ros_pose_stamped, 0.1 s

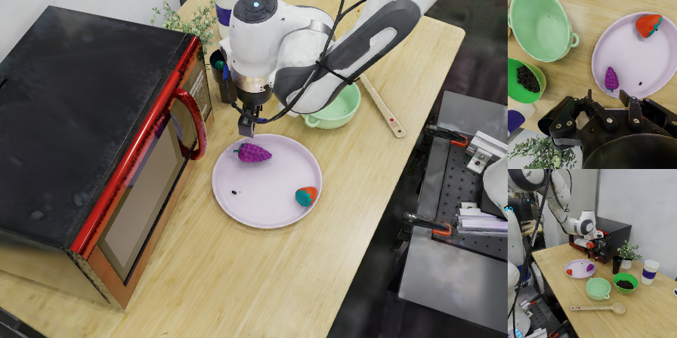R 574 88 113, 5 -10 -99, -8 99 -11, 66. Camera 339 714 972, 19 -50 -84, -94 -35 0
pose: {position: {x: 0.5742, y: 0.0879, z: 0.1125}, orientation: {x: -0.040, y: 0.998, z: -0.053, w: 0.021}}
gripper: {position: 0.0657}

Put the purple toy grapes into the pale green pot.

pose: {position: {x: 0.5729, y: 0.1108, z: 0.1117}, orientation: {x: -0.056, y: 0.994, z: -0.089, w: 0.010}}
gripper: {position: 0.0660}
